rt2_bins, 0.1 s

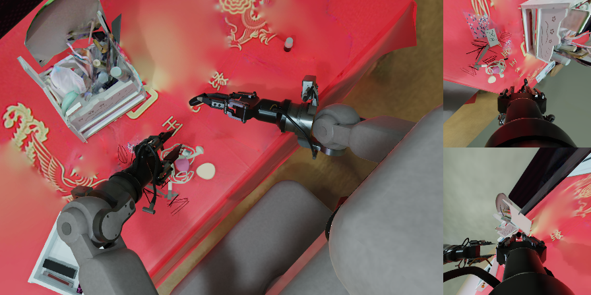R 440 -169 108, 86 49 -14, 22 -61 -76, 19. L 412 -57 138, 12 -80 -59, 72 -34 61, 37. Camera 139 88 1353, 15 -16 -98, -72 -69 0

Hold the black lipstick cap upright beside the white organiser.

0 126 133 128 136 123 128 255 132 117 125 121 134 131 152
